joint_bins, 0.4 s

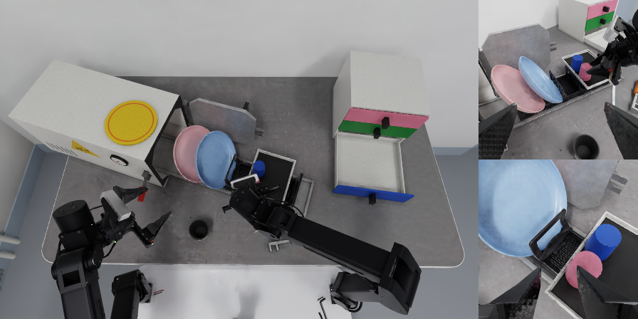R joints 58 86 62 -23 30 26, 288 -13 163, 70 22 -67, 34 -94 4, 34. L joints 18 39 56 -58 55 37, 201 213 292, 64 -65 -41, -71 -70 0, 85. Camera -3 3 982, 42 0 -91, 0 -100 0

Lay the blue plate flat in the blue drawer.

139 156 157 127 129 127 102 128 128 128 128 128 128 249
